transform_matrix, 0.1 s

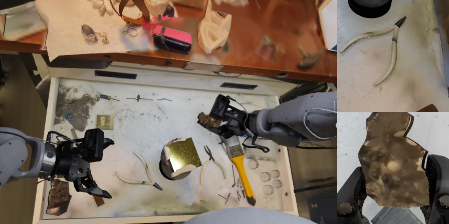R 399 -146 46, 24 49 -84, 90 -43 0, 48. L 229 171 130, -5 -93 -36, -99 -2 17, 121. Camera 136 207 854, 33 -23 -92, -1 -97 24
right matrix: 0.361 0.902 0.237 0.399 0.755 -0.432 0.494 -0.146 0.548 0.000 -0.836 0.046; gripper: 0.048
left matrix: 0.164 -0.985 -0.048 0.229 -0.367 -0.016 -0.930 0.171 0.916 0.170 -0.364 0.130; gripper: 0.121

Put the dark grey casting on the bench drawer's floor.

right matrix: 0.315 0.926 0.207 0.401 0.775 -0.377 0.507 -0.140 0.548 0.001 -0.836 0.038; gripper: 0.020
left matrix: 0.164 -0.985 -0.049 0.229 -0.367 -0.015 -0.930 0.171 0.916 0.170 -0.364 0.130
